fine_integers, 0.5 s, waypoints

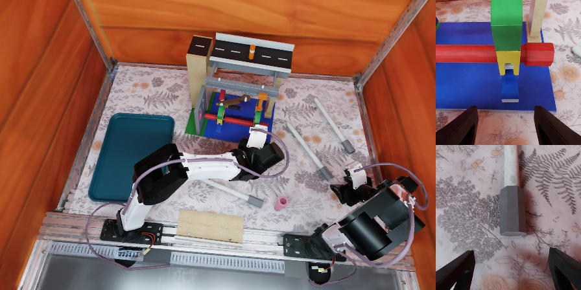R 220 -403 51, 57 36 -73, 53 -85 -1, 63. L 334 -84 110, 85 -7 -52, -10 -99 -2, 49. Camera -135 19 940, 47 2 -88, 8 -100 2
22028,-40315,5061,-26406,-7495,-10339,6272,33421,-8425,10971,27099,-1505,15250,4857

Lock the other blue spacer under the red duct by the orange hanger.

23597,-40061,4124,-26209,-7447,-10912,6384,33467,-8517,11060,27028,-1453,15271,4956
